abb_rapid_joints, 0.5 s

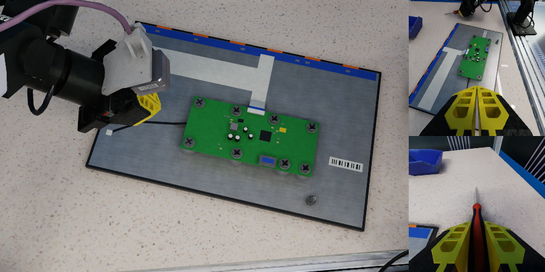R joints -15 92 14 45 0 0, 330 -382 29, 81 -19 -55, -22 -97 0, 18. L joints -20 91 60 -40 44 59, 257 68 136, -6 -73 -68, -100 4 4, 0. Camera -19 31 711, 37 -5 -93, -8 -100 2
T_ROB_R: MoveAbsJ [-15.0,91.9,13.8,45.2,0.1,-0.1], vmax, fine, tool0;
T_ROB_R: g_MoveTo 18.4;
T_ROB_L: MoveAbsJ [-20.2,90.8,60.5,-39.8,43.9,59.2], vmax, fine, tool0;
T_ROB_L: g_MoveTo 0.0;

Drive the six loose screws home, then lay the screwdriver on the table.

T_ROB_R: MoveAbsJ [-16.0,97.7,12.4,55.2,-0.4,-0.1], vmax, fine, tool0;
T_ROB_R: g_MoveTo 0.0;
T_ROB_L: MoveAbsJ [-19.7,88.2,62.1,-39.6,47.2,58.9], vmax, fine, tool0;
